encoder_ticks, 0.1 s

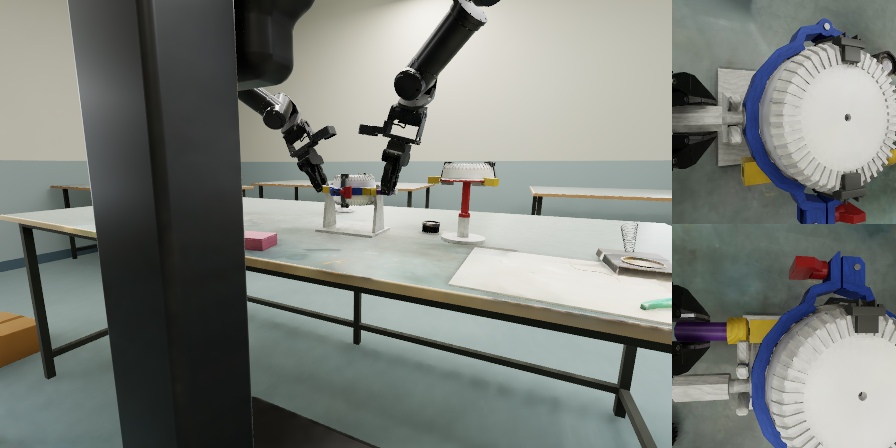R joints 86 -148 -53 -95 -58 33 27, 449 -123 137, 0 24 -97, 100 -3 -1, 16. L joints 97 144 60 -76 48 13 -41, 503 132 132, -1 -46 -89, -100 2 0, 21. Camera -479 -451 212, 87 47 -18, 47 -88 0
3030,370,1444,963,1385,2428,2360,16,3149,3684,2734,1182,2596,2191,1581,21

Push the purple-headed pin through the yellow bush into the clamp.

3031,367,1441,962,1385,2420,2359,31,3151,3687,2732,1180,2596,2197,1583,40
